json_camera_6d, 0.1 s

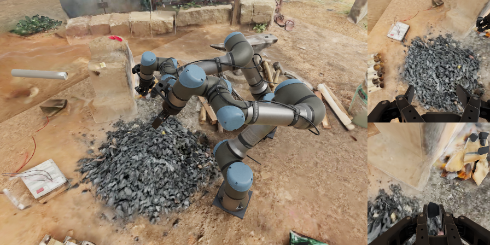R -250 -186 1455, -22 47 85, 76 -46 45, 27. L -99 -6 972, -44 45 78, 49 -60 63, 88. Camera 1289, 0 -70 -71
{"right": {"position": [-0.250, -0.186, 1.455], "rotation": [-0.607, -0.752, 0.257, 0.763, -0.461, 0.453], "gripper": 0.027}, "left": {"position": [-0.099, -0.006, 0.972], "rotation": [-0.753, -0.656, -0.040, 0.492, -0.603, 0.628], "gripper": 0.088}}

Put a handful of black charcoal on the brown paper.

{"right": {"position": [-0.264, -0.220, 1.508], "rotation": [-0.563, -0.776, 0.284, 0.794, -0.414, 0.444], "gripper": 0.000}, "left": {"position": [-0.099, -0.006, 0.972], "rotation": [-0.753, -0.656, -0.040, 0.492, -0.603, 0.628], "gripper": 0.088}}
